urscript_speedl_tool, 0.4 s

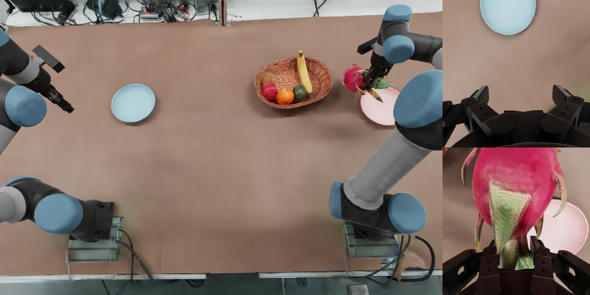R 586 918 619, 15 95 -27, 87 0 48, 35. L -526 712 435, 0 100 2, 77 2 -64, 85. Camera 1053, -3 93 36, 100 3 0

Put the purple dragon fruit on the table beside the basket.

speedl(in_tool([0.006, -0.001, 0.024, 0.00, 0.00, 0.00]), a=5) # right
rq_move(255) # right
speedl(in_tool([0.000, 0.000, 0.000, 0.00, 0.00, 0.00]), a=5) # left
rq_move(0) # left
